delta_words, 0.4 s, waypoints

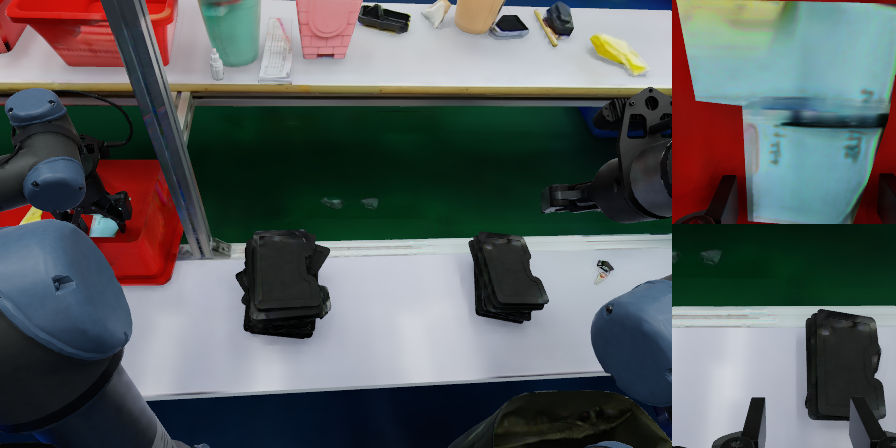R 349 465 389, -2 86 51, 100 -1 7, 42. L -428 775 532, 0 100 -2, 99 0 14, 68. Camera 904, 5 81 59, 100 -6 0

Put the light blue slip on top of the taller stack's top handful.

R close 1 L left 1 up 3 tipaway 0 close 5
